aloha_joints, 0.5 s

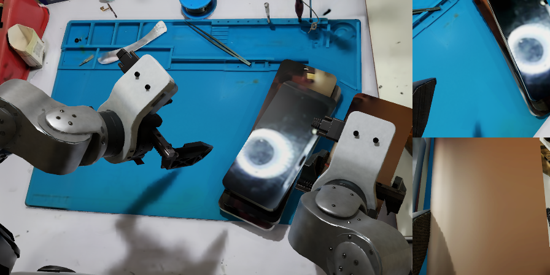R joints 13 -52 -8 -39 97 38 -63, 219 -260 67, 59 -25 -77, -39 -92 1, 78. L joints -60 27 -40 -17 -106 68 56, 261 -59 121, 40 -55 -74, -76 -64 6, 82. Camera -1 -207 707, 38 19 -91, 6 -98 -18
[-1.049, 0.473, -0.693, -0.290, -1.849, 1.184, 0.974, 1.00, 0.226, -0.902, -0.139, -0.673, 1.689, 0.660, -1.106, 0.95]

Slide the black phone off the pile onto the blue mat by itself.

[-1.154, 0.097, -0.742, 0.170, -1.871, 1.043, 1.227, 1.00, 0.352, -0.949, -0.300, -0.636, 1.667, 0.673, -0.931, 0.73]
